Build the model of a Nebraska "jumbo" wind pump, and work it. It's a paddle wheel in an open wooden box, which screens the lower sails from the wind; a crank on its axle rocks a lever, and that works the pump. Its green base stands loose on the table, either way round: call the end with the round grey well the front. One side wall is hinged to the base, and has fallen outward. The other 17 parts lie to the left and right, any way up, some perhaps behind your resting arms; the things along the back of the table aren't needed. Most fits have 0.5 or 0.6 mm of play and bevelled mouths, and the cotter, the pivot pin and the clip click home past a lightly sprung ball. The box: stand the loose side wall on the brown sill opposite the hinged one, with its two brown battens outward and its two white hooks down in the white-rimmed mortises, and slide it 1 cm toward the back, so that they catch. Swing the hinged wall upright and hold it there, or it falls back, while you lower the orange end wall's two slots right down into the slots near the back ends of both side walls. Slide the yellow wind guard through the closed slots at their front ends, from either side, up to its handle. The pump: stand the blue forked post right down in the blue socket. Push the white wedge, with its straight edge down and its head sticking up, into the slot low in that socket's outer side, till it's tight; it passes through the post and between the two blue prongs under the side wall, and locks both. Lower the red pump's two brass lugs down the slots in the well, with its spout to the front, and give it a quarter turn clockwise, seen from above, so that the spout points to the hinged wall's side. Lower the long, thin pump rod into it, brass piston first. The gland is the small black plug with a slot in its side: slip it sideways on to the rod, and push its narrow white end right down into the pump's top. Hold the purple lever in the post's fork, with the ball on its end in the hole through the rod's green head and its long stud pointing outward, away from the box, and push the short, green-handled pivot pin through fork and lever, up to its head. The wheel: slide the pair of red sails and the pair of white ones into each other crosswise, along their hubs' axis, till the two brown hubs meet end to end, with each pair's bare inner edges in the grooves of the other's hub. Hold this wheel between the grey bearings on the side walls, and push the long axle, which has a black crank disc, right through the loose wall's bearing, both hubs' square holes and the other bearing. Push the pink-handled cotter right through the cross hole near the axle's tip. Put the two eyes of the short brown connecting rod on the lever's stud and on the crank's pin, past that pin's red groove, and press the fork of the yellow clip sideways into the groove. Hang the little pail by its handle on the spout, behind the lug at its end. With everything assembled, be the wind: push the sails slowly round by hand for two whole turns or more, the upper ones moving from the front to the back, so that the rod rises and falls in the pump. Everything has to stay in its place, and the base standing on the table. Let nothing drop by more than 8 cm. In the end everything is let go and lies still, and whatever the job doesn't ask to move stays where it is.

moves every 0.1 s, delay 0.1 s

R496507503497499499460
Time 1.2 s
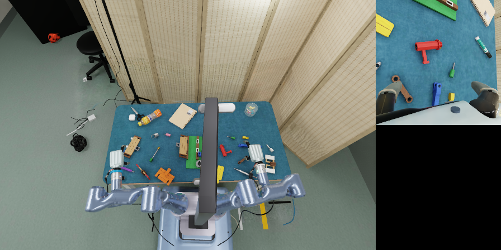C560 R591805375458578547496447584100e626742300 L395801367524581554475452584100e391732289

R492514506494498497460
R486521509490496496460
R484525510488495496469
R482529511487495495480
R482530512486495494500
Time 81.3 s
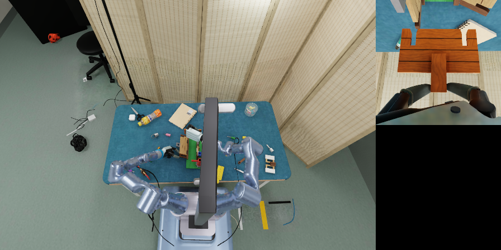C560 R504802416505552585400502505021e582736349 L478835378592526472503568574063e405745324

L502499499
L502500499
L502500499
L502500499
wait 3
L502498499
L503495499
L504492499
L504489500
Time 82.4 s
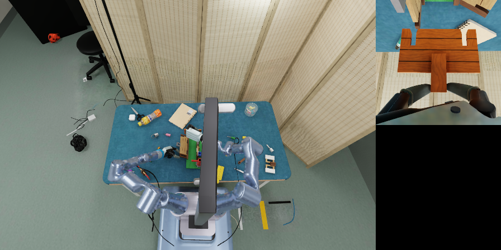C560 R504802416505552585400502505021e582736349 L480834377593525472504568573063e405743325

L505489500
L505489500
L506489500
L507490501
L508491501
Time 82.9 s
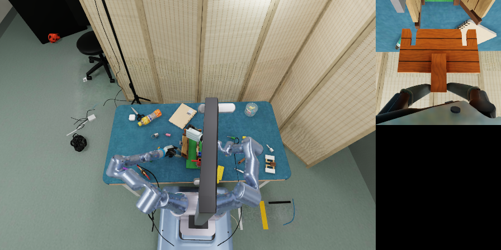C560 R504802416505552585400502505021e582736349 L482829377593525472504568573063e407736329

L509491500
L509492500
L508494500
L506496500
L506497500
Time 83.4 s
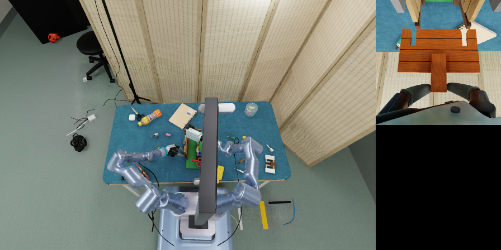C560 R504802416505552585400502505021e582736349 L487825377592526472504568573063e411731334

L507497500
L508497500
L506497500
L503498500
L502498500
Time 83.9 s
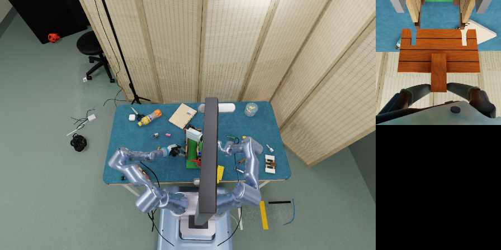C560 R504802416505552585400502505021e582736349 L489825377592526472503568573063e413729336

L502498500
L502498500
L502498500
L502498500
L502499500
L502499500
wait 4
R500504501499500500490
R500507502497501501490
R500513502
R499518500
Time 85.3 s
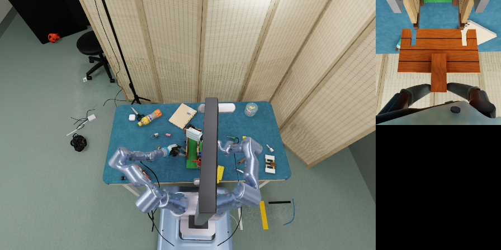C560 R504803417505554584400501506021e582737349 L489824377592526472503568573063e413729337

R500513498
R500512498
R501512500
R501514499
R500509499
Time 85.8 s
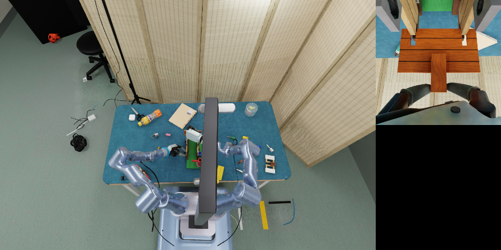C560 R504809417505554584400501506021e580742349 L489824377592526472503568573063e413729337

R500507499
R500508499
R501510499
R501510499
R501509499
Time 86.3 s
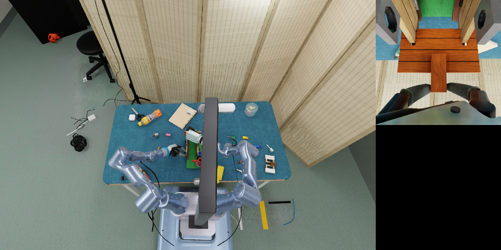C560 R504812417505554584400501506021e579745349 L489824377592526472503568573063e413729337

R501506499
R501506499
R501506498
R501506498
R501505498
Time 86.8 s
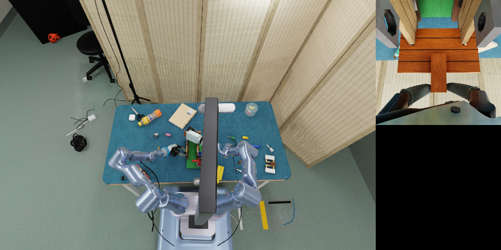C560 R504813417505553584400500505021e579746348 L489824377592526472504568574064e413729337

R501505498
R501506498
R501506498
R501505498
R501506498
R501506498
R501505498
R501505498
R502505497
R503504496
R503504495
R502505495
R502504497
R501504497
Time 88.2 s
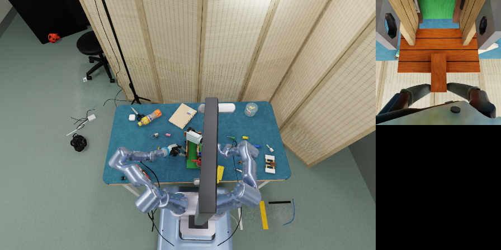C560 R505813416505554584400500506021e579746348 L489824377592526472504568574064e413729337

R501505497
R501505497
R501504498
R501504498
R501505498
R501505498
R501504498
R501504498
R501505498
R501505498
R501504498
R501507498
R501511498
R501510498
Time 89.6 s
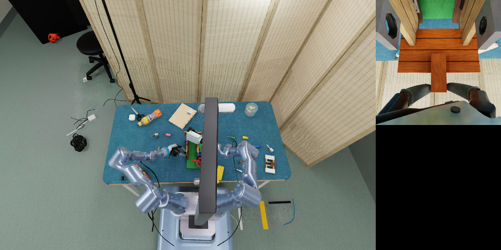C560 R505813416505554584400500506021e579746348 L490824377592526472504568574064e413729337

R501507497
R501506497
R501506497
R501506497
R501506497
R501506497
R501506497
R500505497
R500505497
R500504498
R500504498
R500504498
R500504498
R500504498
R500504498
R500504498
R500504498
R500503498
R500503498
R500503498
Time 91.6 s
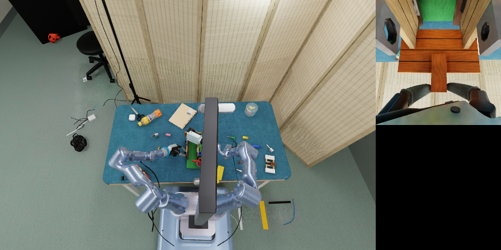C560 R505815416505554584400500506021e579747348 L490824377592526472504568574064e413729337

R500502498
R500502499
hold
hold
hold
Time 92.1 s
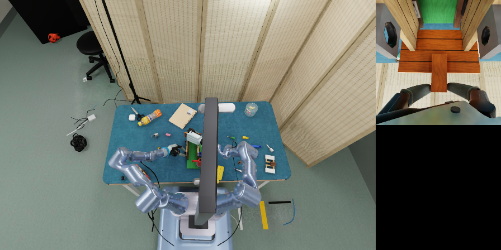C560 R505815416505554584400501506021e579747348 L490824377592526472504568574064e413729337

hold
R500503500
R500506500
R500506500
R500505500
R500505501
R500505501
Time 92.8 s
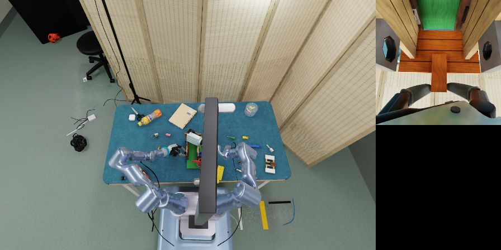C560 R505819415505555583400501506021e578750347 L490824377592526472504568574064e413729337

hold
hold
hold
hold
R500499501500500500516
R500499501500500500516
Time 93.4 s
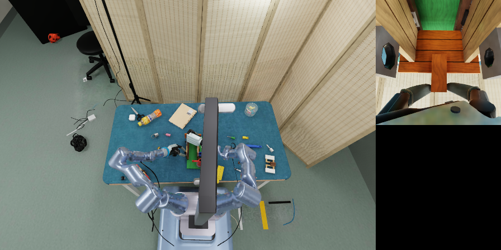C560 R505820415505554584400501505021e577751347 L490824377592526472504568574064e413729337

R500499501500500500513
R500495503
R499493504
R499493504
R499492504
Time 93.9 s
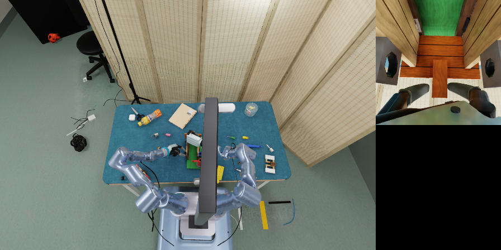C560 R505822414505556583400503505027e578751347 L490824377592526472504568574064e413729336

R499489499 L495500500
R499485494 L491500500
R500484494502501502500 L487500502
R500485498502502502500 L486499503
R500487499501502502500 L487499503
R500488500 L490499502
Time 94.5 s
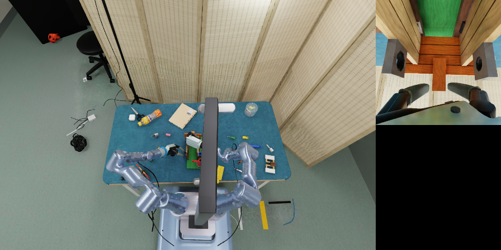C560 R504819410505555583400503504027e580749347 L485824377592525471504568573064e409730333

R501488501 L491499502
R501488502 L491499502
R501488502 L491499503
R501489502 L492499502
R500490504 L495500501
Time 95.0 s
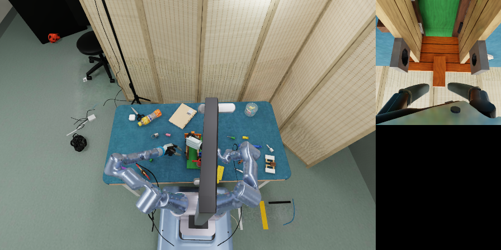C560 R504817407505556583400503504027e582747347 L481823378592525472504568573064e406732329

R500491506 L497500501
R501491506 L499500501
R501491506
R501492506
R501492506
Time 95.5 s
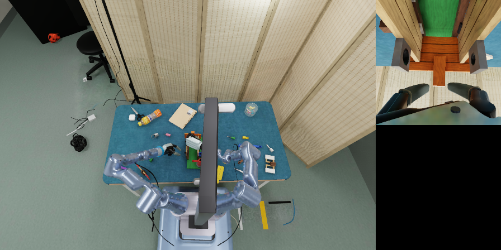C560 R505817407505556583400503505027e582747347 L481823378592526472504568573064e405732328

R500492506
R500492506
R500491506502501502500
R500491506
R500492506
R501492507
R500492506
R500491506
R500492505
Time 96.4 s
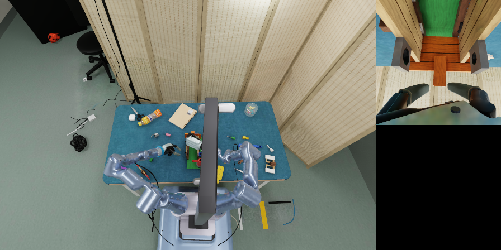C560 R505817407505556583400502505027e583747347 L481823378592526472504568573064e405732328

R500492505
R513486500500504504500 L503499498503502500464
R526481496497508507500 L507498496506505501464
R525482500498508507500 L508498496505504501483
R526481500498508507500 L509498495506505501500
R529479496497509508500 L511496494508508502500
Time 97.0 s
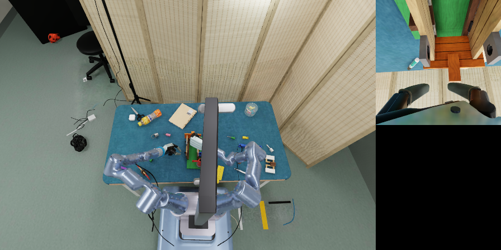C560 R513814403507562578401496513027e591744344 L483823377590530468507562578030e406732329

R533478497496510508500 L512496495508508502500
R533479496496510508500e531491482 L513496493509508502500
R534478496496511508500e531491479 L513496493510509502500
R534480496497510507500 L513496493509509502500
R534480496497510507500 L513496494509509502500
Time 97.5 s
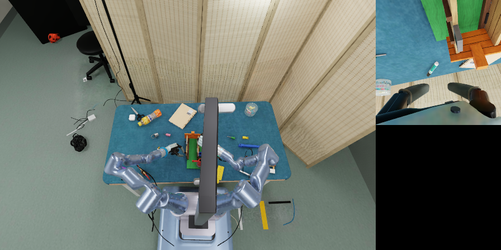C560 R527808398511570570405487527027e603740338 L488821374584539461516551585030e407731330

R536479495496511508500 L515496492510509502500
R534480496496510507500 L515496492509509502500
R535480496497510507500 L515496491509509501500
R536479495497510507500e520483476 L515496491510509502500
R535480496497510506500 L514497491509508502500
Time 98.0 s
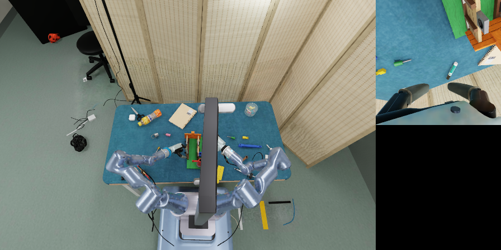C560 R543802393512579560412480543027e613732330 L494820371575550456528536589030e410731333

R534480496497510506500 L514496492508508501500
R535480495496510507500 L514497491509509501500
R535479496497510506500 L514497491509509502500
R535479495498510506500 L514497491509509502500
R535479494497510507500e508475474 L515497491509509502500
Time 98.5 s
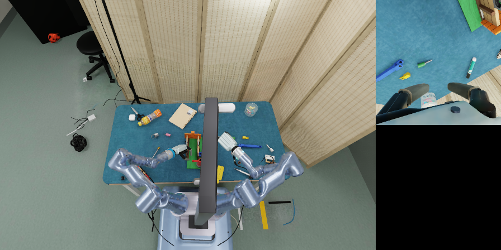C560 R560794387510587548424476560027e620720318 L500819367564562455541522588030e413731336

R535480495497509505500 L514498490509509501500
R535480495497509505500 L515498490509509501500
R535480494497509505500 L514499490509509502500
R535480494498509504500 L514498489508508502500
R534480494497509505500 L515498489510509502500
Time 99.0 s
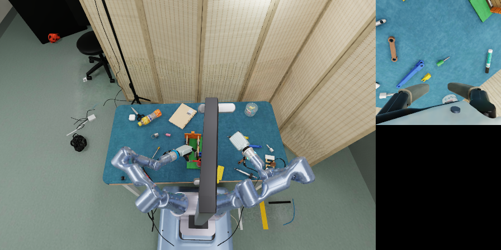C560 R574789383506593537435475572027e622709308 L506819363555572456553511584030e416732339

R535480493496509505500 L517499488511511502500
R527484497499506502500 L513499490508508501500
R514490502502503499500e498492491 L514499488509509502500
R504493504 L516500487512512503500
R501493505 L520500484513513502500
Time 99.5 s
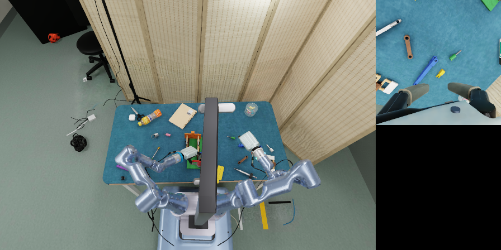C560 R585784379504595531445476580027e620700302 L512819359543582463566499575030e420734342

R501493504 L519502484513513503500
R501493504 L519503483513513503500
R501493505 L520503483513514503500
R501493505 L519504482513514503500
R501493505 L519504483513513503500
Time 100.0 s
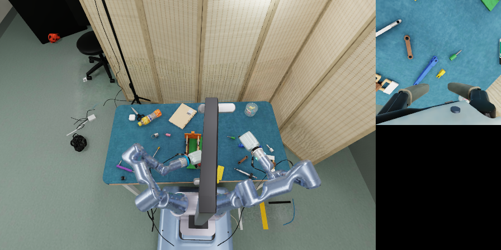C560 R585784379504595531445476580027e620700302 L521820352529593476583488555030e428737346

R501493505 L518505484513513502500
R501493505 L518506484513513503500
R501493505 L517507484513513503500
R501495504 L517507483512513503500
R501497503 L516508484513514503500
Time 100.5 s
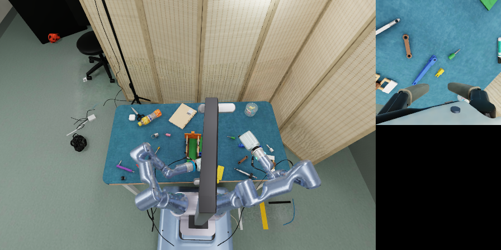C560 R585783380504595532445475580027e620699302 L530824344519598496594483528030e439741349

R501498502 L517508484513514503500
R501498501 L516509484514513504500
R500498501 L516510483514513504500
R500498501 L516511482513513503500
L515511483513513503500
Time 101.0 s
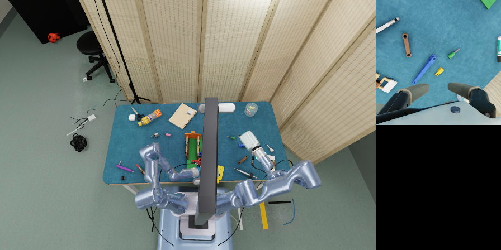C560 R585783380504595532445475580027e620699302 L537828338513598516599486503030e450744350

L514511484512513504500
L513510486511512503500
L509508490508508502500
L507507491506507502500
L506506492506506502500
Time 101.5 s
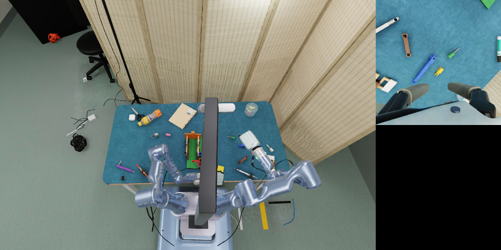C560 R585783380504594533445475580027e620699302 L543832333513594532598492483030e460746350

L506506493506506502500
L505505493504505502500
L503503496503503501500
L503503496503503501500
L504504495504504501500
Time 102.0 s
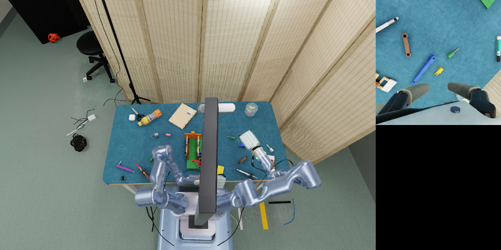C560 R585783380504594533445475579027e620699302 L545834330514591539597497474030e465746349

L504505495505504501500
L502504496502503501500
L501502498
hold
hold
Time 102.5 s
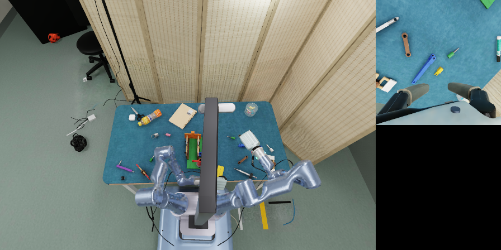C560 R585783380504594533445475579027e620699302 L547836329514589542595499470030e468748348

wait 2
L500510500
L500517501
L499520500
L500516499
L499510499
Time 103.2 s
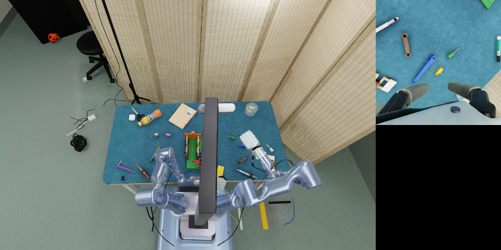C560 R585783380504594533445475579027e620699302 L547841330514589543595499470030e468751347

L500508500
L501508502
L500508502
L500507502
L500507502
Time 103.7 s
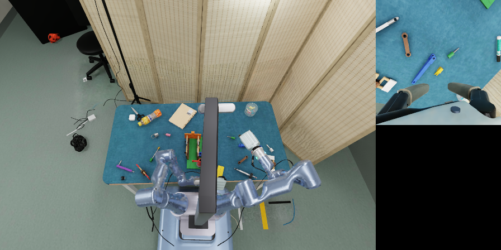C560 R585783380504594533445475579027e620699302 L547845331514589543595499470030e468754346

L501508502
L500506501
L499503500500499500469
L499501499500499500469
L500501499499499500489
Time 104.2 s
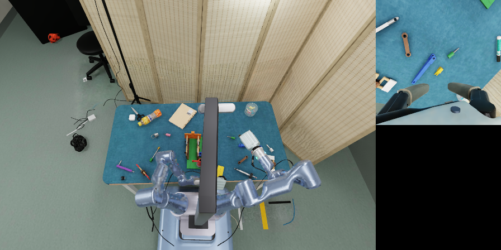C560 R585783380504594533445475579027e620699302 L548847332514589543595499470014e468755345

L500501499499500500489
L499501499500500501489
L499501499
L499501498e496502500
L499501498e495503500
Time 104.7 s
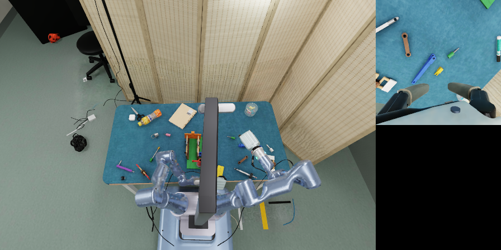C560 R585783380504594533445475579027e620699302 L548847332514589544595500470014e468756345

L499501498
hold
L499501499
hold
L499501499
L499501499
L499501499
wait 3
L499494499
L499488499
L501478501
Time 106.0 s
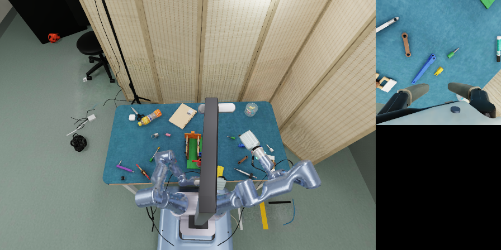C560 R585783380504594533445475579027e620699302 L547847331513590543595500470014e467755346

L502471503
L502480503
L502492503
L502498502
L502498502
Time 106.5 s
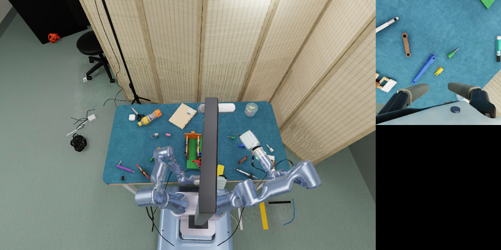C560 R585783380504594533445475579028e620699302 L547839331513590542595500470015e466748348

L502498502
L502498501
L502498501
L502498502
L502497502
L502497501
L502498501
L502498502
L502498502
L499491512502501501490
L495484522504503502490
L492475536507505504490
L489472542508506505490
L490473543509506505490
L490477538509506504490
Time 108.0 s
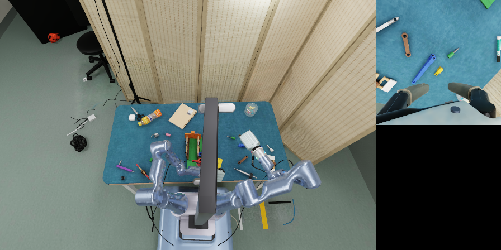C560 R585783380504594533445475579028e620699302 L541830345508588547593511464015e463733351

L490479535508506504490
L495485525506504502490
L494486525508505503490
L490486527507507504490
L488482536509508505490
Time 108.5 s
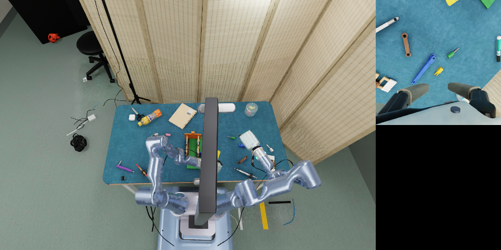C560 R585783380504594533445475579028e620699302 L535824358506584553588521458015e461721351

L494486525508506502490
L494486521508507502490
L488487523507509504490
L486485531510510505490
L484485529511511505490
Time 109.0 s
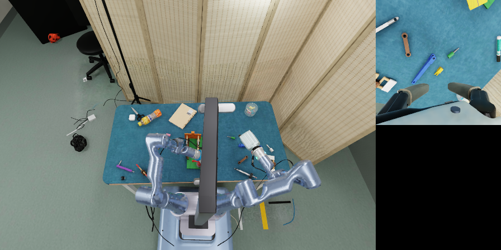C560 R585783380504594533445475579028e620699302 L529819369505579562581532452015e463712350

L481486526510512505490
L483488520508510504490
L481489517509510504490
L476490515510512505490
L480492513508509504490
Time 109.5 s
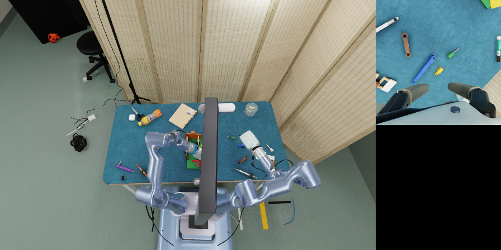C560 R585783380504594533445475579028e620699302 L516814381510568573567550444015e464706347

L479492509507509503490
L473492508509511504490
L475495507507508504490
L475495503507508504490
L471493501509511504490
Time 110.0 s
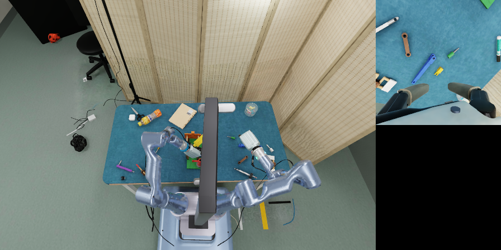C560 R585783380504594533445475579028e620699302 L505812385517559579555561443015e460702346

L472495501507508504490
L472495501508507503490
L469494499510509503490e475490495
L470496499508507503490
L472495499509507503490
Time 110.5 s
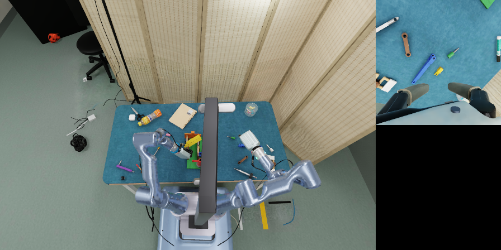C560 R585783380504594533445475579028e620699302 L490810385526548584541574446015e451698344

L469495497510509504490
L473497497508506503490
L472498499509506503490
L469498497512509504490
L475499498508505503490
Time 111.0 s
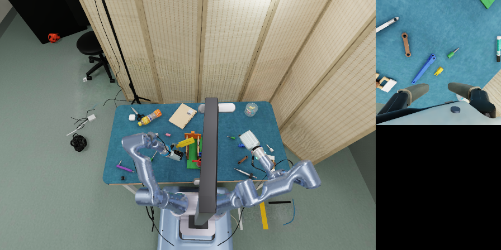C560 R585783380504594533445475579028e620699302 L474808383537532587526586457015e439696340

L478502498509504503490
L477504498513509504490
L470513497514507506490
L474518498515506506490
L481527496514505506490
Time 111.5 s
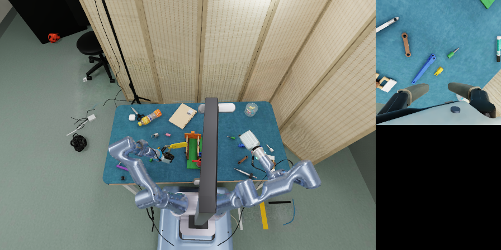C560 R585783380504594533445475579028e620699302 L464811383547518586513595473015e425700336

L483535496513503506490
L490527495508501503490
L495525494505500502490
L502524496506503502490
L502524495505502502490
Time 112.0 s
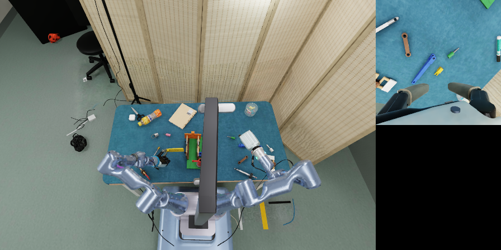C560 R585783380504594533445475579028e620699302 L458824381552507585503600491015e405720327

L501520496504501502490
L503512497503501501490
L503510498
L503508499502502500490
L503508499
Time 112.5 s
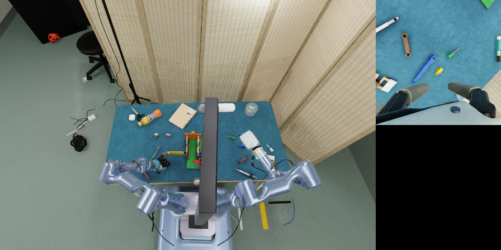C560 R585783380504594533445475579028e620699302 L458832380553504585499600496015e401733322

L503507499502501501490
L503507499
L503507499502501500490
L503506499
L503503499
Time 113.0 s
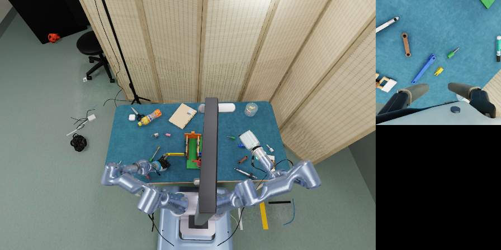C560 R585783380504594533445475579028e620699302 L458836379554502584498600499015e400739320

L503500500
L502499501
L502499501
L502499501
L503499500
L503499500
L502499500
L502499500
L502499501
L502499501
L502499500
L502499500
L505499501499502501490
L508498501498503502490
L510497502499503502490
